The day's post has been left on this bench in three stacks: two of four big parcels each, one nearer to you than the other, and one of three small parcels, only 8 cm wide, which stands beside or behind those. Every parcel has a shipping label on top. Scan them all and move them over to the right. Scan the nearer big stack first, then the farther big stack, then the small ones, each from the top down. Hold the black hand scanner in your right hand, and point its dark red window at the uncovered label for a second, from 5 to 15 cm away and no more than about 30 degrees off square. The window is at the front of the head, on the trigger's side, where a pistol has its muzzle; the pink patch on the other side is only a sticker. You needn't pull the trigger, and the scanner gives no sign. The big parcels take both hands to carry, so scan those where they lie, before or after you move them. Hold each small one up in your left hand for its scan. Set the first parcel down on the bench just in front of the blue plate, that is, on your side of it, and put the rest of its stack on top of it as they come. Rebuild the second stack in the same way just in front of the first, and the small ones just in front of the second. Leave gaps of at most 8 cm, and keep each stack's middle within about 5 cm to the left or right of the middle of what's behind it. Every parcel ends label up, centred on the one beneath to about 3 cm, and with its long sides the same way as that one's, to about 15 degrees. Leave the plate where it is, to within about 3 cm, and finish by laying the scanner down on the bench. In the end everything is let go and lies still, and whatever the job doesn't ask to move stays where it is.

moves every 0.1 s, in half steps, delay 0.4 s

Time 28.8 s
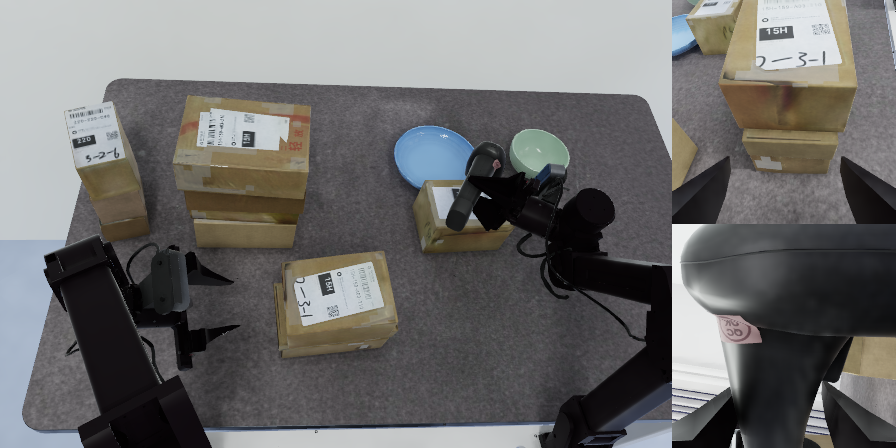C556 R571670382408494539499599514048 L481681328582551527521517404064

R502480504512504501490
R502484504508504501490
R502488502506502501490
R502494500
hold
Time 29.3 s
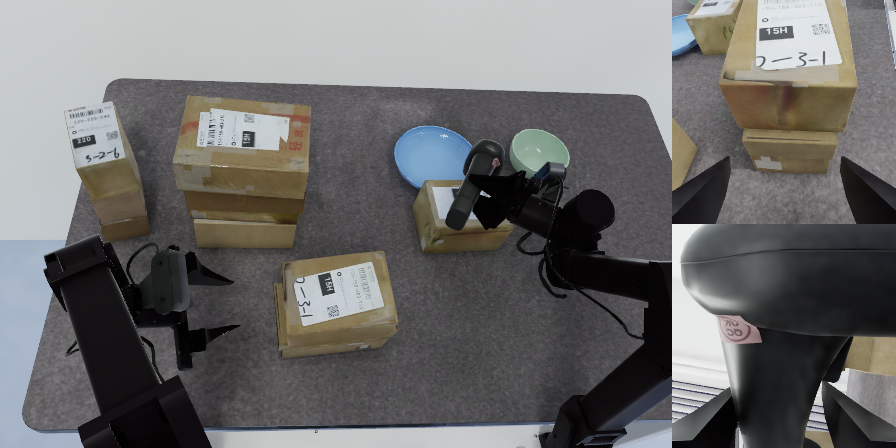C556 R570668382407491536496599515048 L481681328582551527521517404064

hold
hold
hold
hold
hold
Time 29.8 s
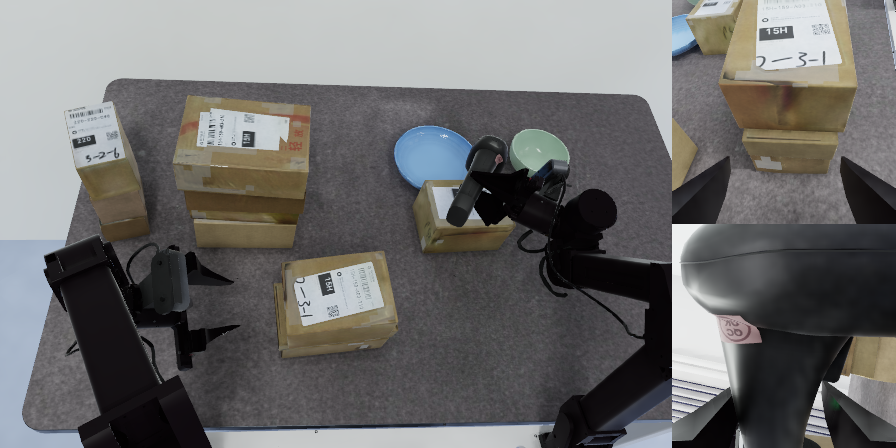C556 R571666382408489537496598519048 L481681328582551527521517404064

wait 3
R483488484500504500490
R465476467500506502490
R452470454500506502490
R452472454498506502490
R454472456498508500490
R468484471498506500490
R468486471
R459482462496504498490
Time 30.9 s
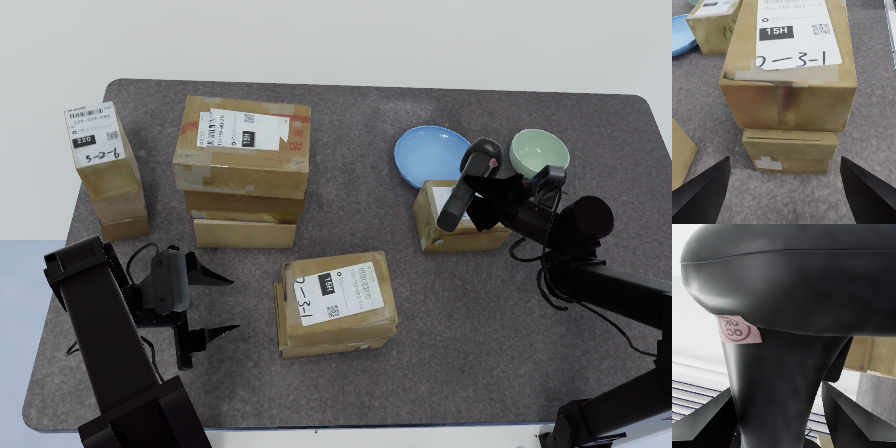C556 R564661375409488540495598520048 L481681328582551527521517404064

R450472449
R465482467
R467486469
R457480460500502498490
R448468449
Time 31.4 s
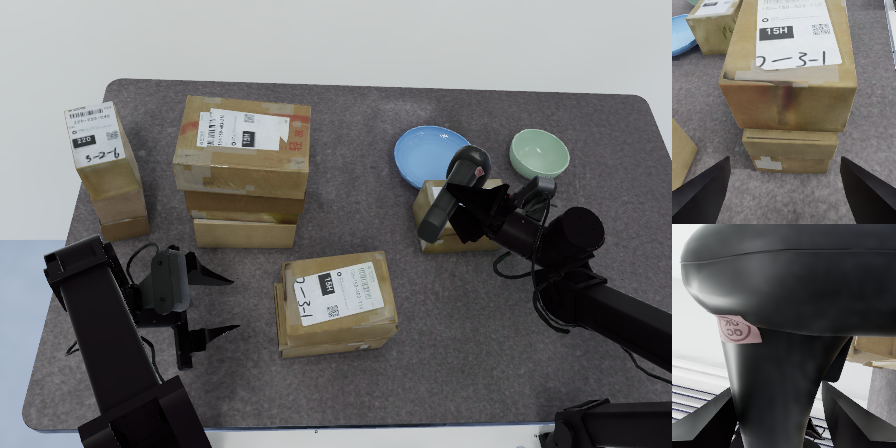C556 R556655367410488543496598520048 L481681328582551527521517404064

R465476467
R467480467502502498490
R458480458502502496490
R447472447
R465480467
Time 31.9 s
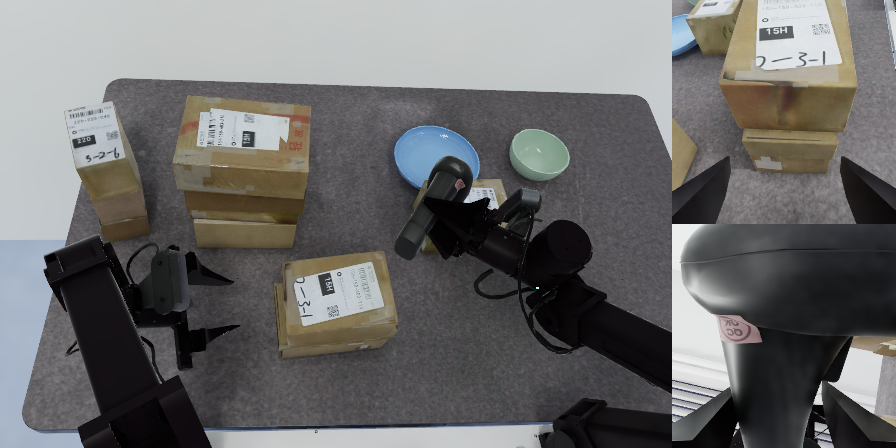C556 R544650355410489543498598521048 L481681328582551527521517404064

R465484469504500498490
R455484460
R445478447506498497490
R465484467
R465490469
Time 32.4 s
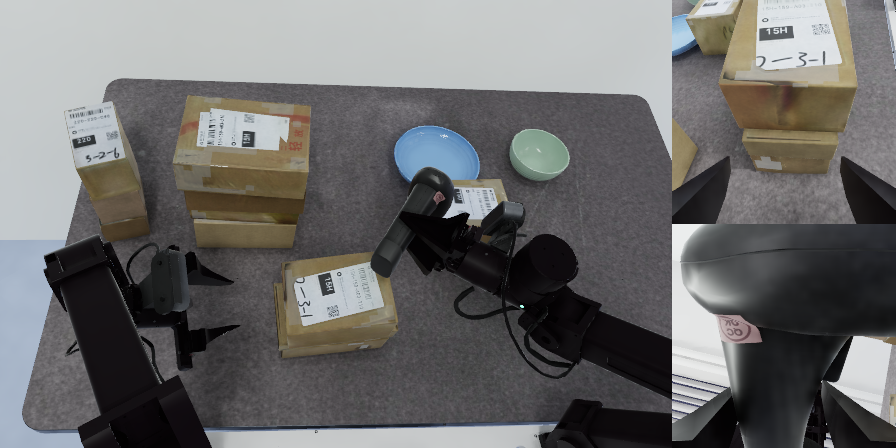C556 R535646346410490543500598522048 L481681328582551527521517404064

R453494460504502498490
R443492447506500499490
R463488467
R465490469504504502490
R453494462504508504490
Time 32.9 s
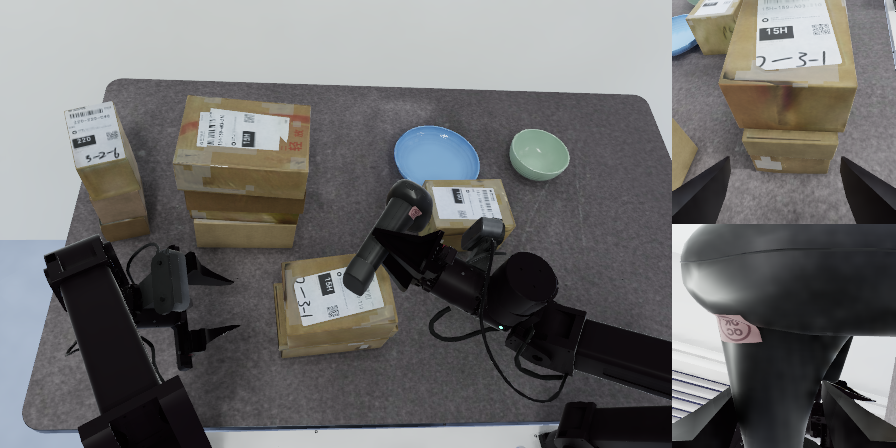C556 R524644337410491543502597525048 L481681328582551527521517404064

R446498453506504503490
R465496469504504502490
R472496477504506504490
R472500479504506504490
R472504477
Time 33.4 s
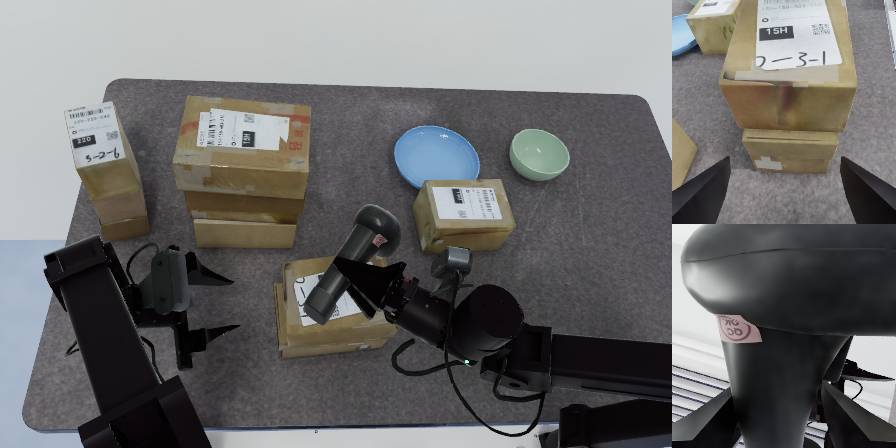C556 R512644326411491545504596528048 L481681328582551527521517404064

R478500482502502502490
R481498484
R485500485502502502490
R485500487
R485498487
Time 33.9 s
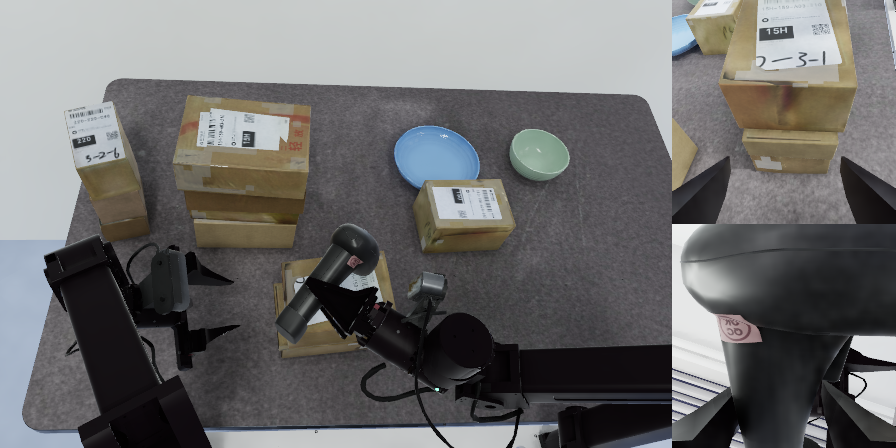C556 R506646321413489549505595530048 L481681328582551527521517404064

R485500487500500502490
R485502487
R491500489
R495496493
R497496494
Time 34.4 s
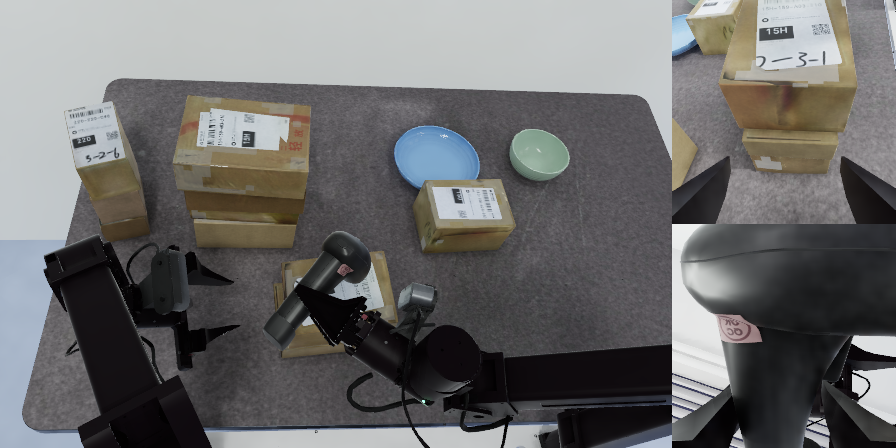C556 R503647319415488551504595530048 L481681328582551527521517404064

R497496494
R497496494
R497498494
R497498494
R496500496
R496500496
hold
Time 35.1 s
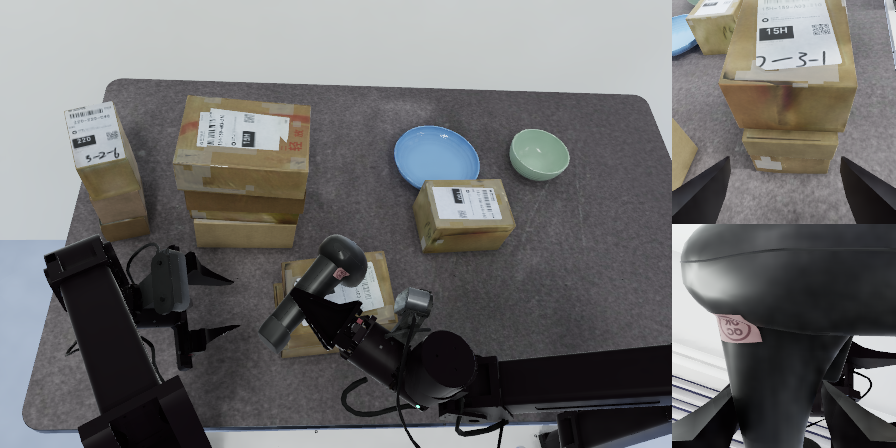C556 R502647318416487552504595530048 L481681328582551527521517404064

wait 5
R515500507498502496490
R533502515497502490490
R554504529495504484490
R565510536492506479490
R571518534490508477490
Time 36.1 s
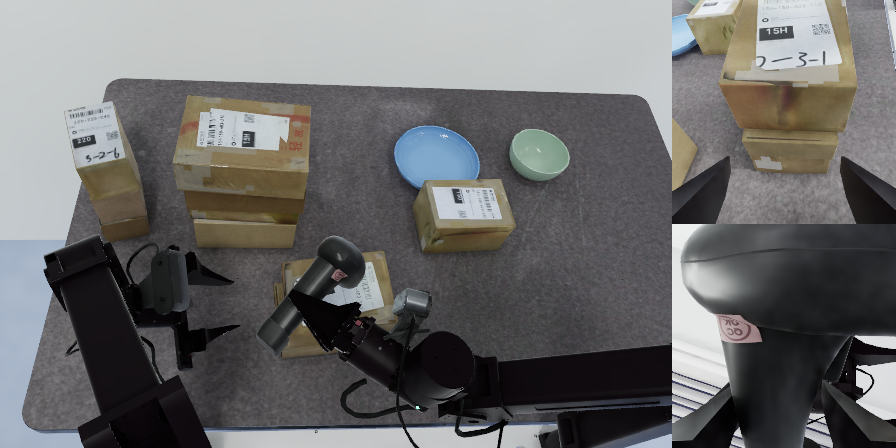C556 R501647318415488551504595530048 L481681328582551527521517404064

R571520534488508477490
R571524534488508475490
R571524534486510475490
R546518522491508483490
R546514522491508485490
